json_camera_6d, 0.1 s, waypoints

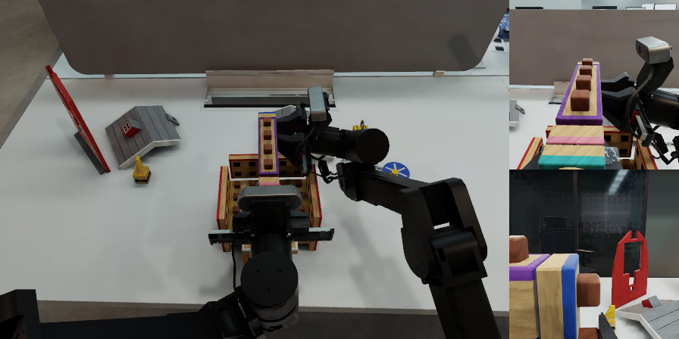R 19 -73 701, -97 -15 -17, 0 -77 64, 27. L 22 34 574, -1 -79 62, 100 -3 -2, 31. Camera 701, -3 -64 -77
{"right": {"position": [0.019, -0.073, 0.701], "rotation": [0.227, -0.625, -0.747, 0.005, -0.766, 0.643], "gripper": 0.027}, "left": {"position": [0.022, 0.034, 0.574], "rotation": [-0.037, -0.618, -0.786, 0.999, -0.028, -0.025], "gripper": 0.031}}

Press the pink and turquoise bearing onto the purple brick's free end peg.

{"right": {"position": [0.019, -0.073, 0.701], "rotation": [0.225, -0.632, -0.742, 0.003, -0.761, 0.649], "gripper": 0.000}, "left": {"position": [0.023, 0.036, 0.574], "rotation": [-0.037, -0.619, -0.784, 0.999, -0.024, -0.028], "gripper": 0.000}}
